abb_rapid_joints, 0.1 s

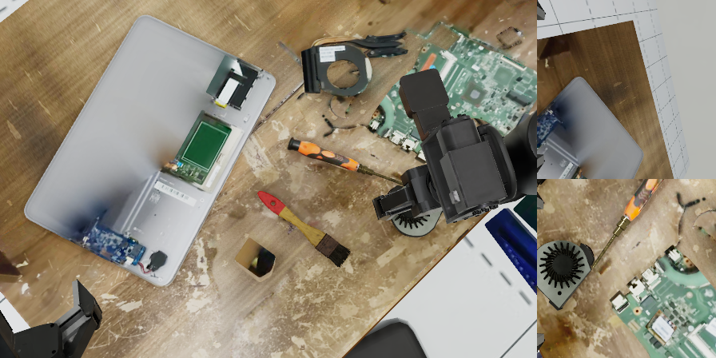R joints -4 -57 24 -121 -137 41 -87, 277 -247 55, 2 0 -100, -17 -99 0, 102. L joints 21 12 11 -159 23 80 6, 362 237 170, 80 -8 -59, -12 -99 -2, 107. Camera 198 17 944, 21 -10 -97, -43 -90 0
T_ROB_R: MoveAbsJ [-4.0,-56.8,24.2,-121.5,-136.9,41.1,-87.4], vmax, fine, tool0;
T_ROB_R: g_MoveTo 102.2;
T_ROB_L: MoveAbsJ [20.8,11.9,10.8,-159.2,22.9,79.7,5.6], vmax, fine, tool0;
T_ROB_L: g_MoveTo 106.6;

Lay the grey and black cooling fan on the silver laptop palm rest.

T_ROB_R: MoveAbsJ [-6.2,-58.3,27.9,-120.2,-136.7,39.7,-84.6], vmax, fine, tool0;
T_ROB_R: g_MoveTo 102.3;
